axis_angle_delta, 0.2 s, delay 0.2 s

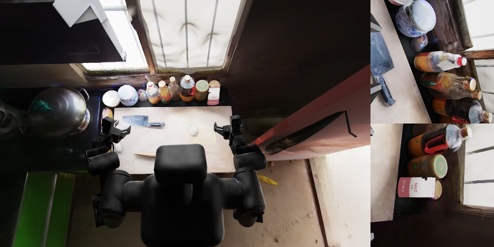R 360 -231 254, 80 11 -58, 13 -99 -1, 107. L 348 319 257, 71 -29 -64, -40 -92 -3, 66. Camera 39 -22 1264, 29 1 -96, -2 -100 -1

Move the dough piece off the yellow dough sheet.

left position: -1.7 -1.2 0.0; rotation: 0.50 0.35 -0.79 18.3; gripper: 5.4
